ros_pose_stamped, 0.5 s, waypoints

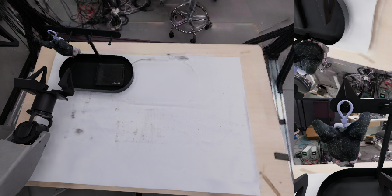R 444 91 107, 56 83 0, 83 -56 0, 88. L 382 188 182, 43 1 -90, -79 49 -37, 0. Camera 620 -282 555, 12 31 -94, 89 -44 -3
right_pose: {position: {x: 0.4442, y: 0.0911, z: 0.1072}, orientation: {x: -0.623, y: -0.333, z: -0.626, w: 0.331}}
right_gripper: {position: 0.0883}
left_pose: {position: {x: 0.3820, y: 0.1884, z: 0.1817}, orientation: {x: -0.495, y: 0.841, z: -0.107, w: 0.190}}
left_gripper: {position: 0.0000}

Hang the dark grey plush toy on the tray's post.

finished: true
